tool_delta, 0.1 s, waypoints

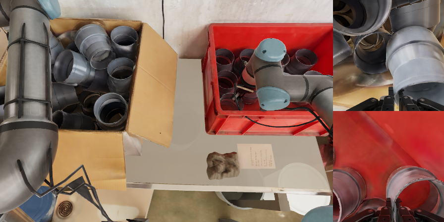R 286 754 389, 0 100 2, -73 1 -68, 9. L -459 543 585, 5 93 36, -99 8 -9, 9. Camera 890, -2 91 40, 100 2 0

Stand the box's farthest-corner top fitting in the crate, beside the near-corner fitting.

R500501514500500500514 L501500504500501501491
